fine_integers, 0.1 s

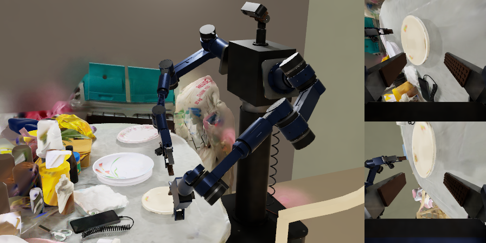R 448 212 81, 11 88 -47, -14 -45 -88, 69. L 532 478 85, -4 -70 -71, 8 70 -71, 69. Camera 935 1678 851, -32 -88 -34, -94 34 0
44781,21169,8095,-20492,2126,-319,6876,53239,47810,8468,-1352,-28935,11971,6882

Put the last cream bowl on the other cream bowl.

44060,20279,8793,-20427,1713,-368,7530,53145,48819,9220,-1060,-28982,11902,7540
